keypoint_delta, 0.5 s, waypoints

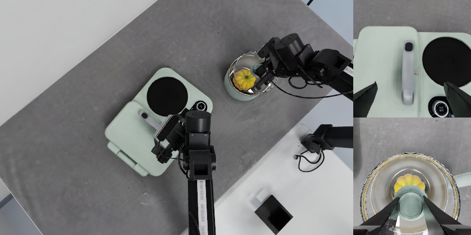R 281 744 294, -31 90 31, 71 0 70, 30. L -28 721 86, -49 78 39, 61 -1 79, 87. Camera 909, 0 99 17, 100 0 0

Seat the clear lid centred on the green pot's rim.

R500497501518498522476498481 L502509496511512492503504487
